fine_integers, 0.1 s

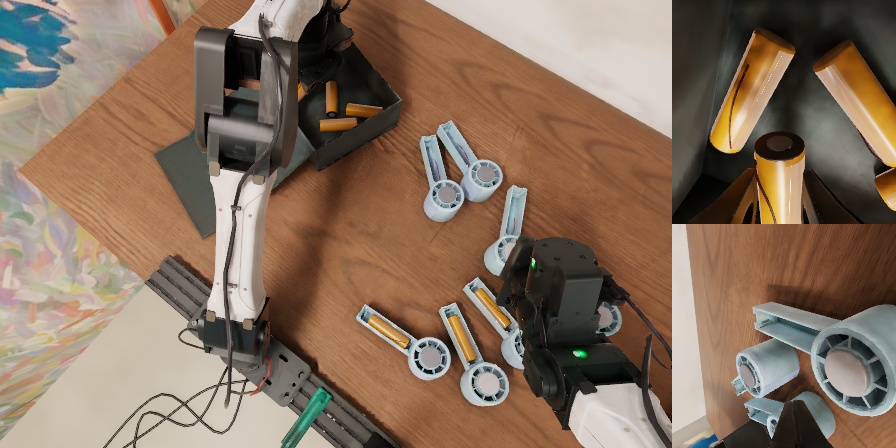R 359 8 105, 71 26 -65, -61 -23 -76, 0. L 418 472 56, -1 13 -99, -2 -99 -13, 21. Camera 57 118 704, 26 21 -94, 61 -79 -1
35919,804,10529,-19406,13437,-6287,0,41824,47197,5585,-30092,279,110,2091

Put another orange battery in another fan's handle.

35919,804,10529,-19431,13440,-6286,0,42409,47297,7679,-29911,368,-499,952
